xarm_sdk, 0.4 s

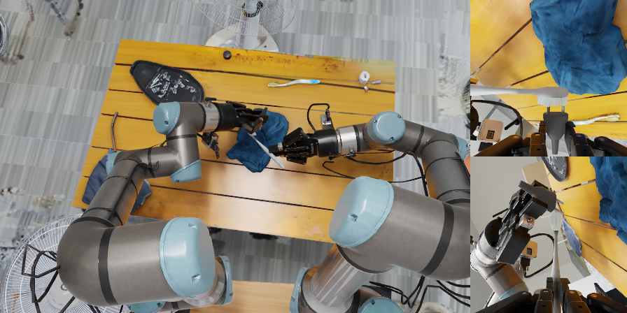R 394 9 160, -24 97 -9, -36 -18 -92, 11. L 499 57 141, 35 -69 -63, 64 67 -38, 26. Camera 73 -2 1207, 27 10 -96, 13 -99 -7
right.set_servo_cartesian([394.0, 8.9, 159.6, -95.7, 22.7, 12.0])
right.set_gripper_position(111)
left.set_servo_cartesian([498.6, 56.7, 141.1, -149.3, 42.7, 157.8])
left.set_gripper_position(250)

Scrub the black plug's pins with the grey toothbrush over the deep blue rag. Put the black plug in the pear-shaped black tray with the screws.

right.set_servo_cartesian([394.0, 1.6, 138.6, -129.1, 0.0, 18.7])
right.set_gripper_position(0)
left.set_servo_cartesian([498.5, 40.7, 131.2, -162.1, 11.1, 136.7])
left.set_gripper_position(4)
